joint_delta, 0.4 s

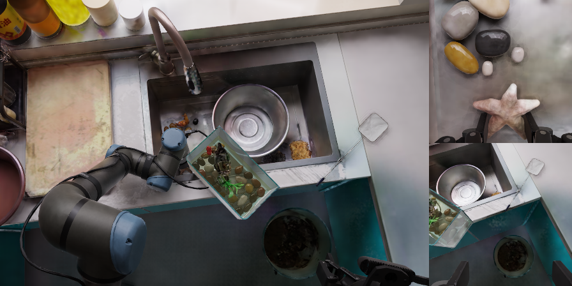R joints -73 -55 -111 -78 83 15, 377 -367 414, 48 0 -88, -1 -100 0, 88. L joints -96 -143 -96 -37 86 -31, 594 85 -190, -8 -7 -99, 42 -91 3, 43. Camera 362 -83 1216, 24 5 -97, 21 -98 0

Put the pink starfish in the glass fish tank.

L500501500500500500510
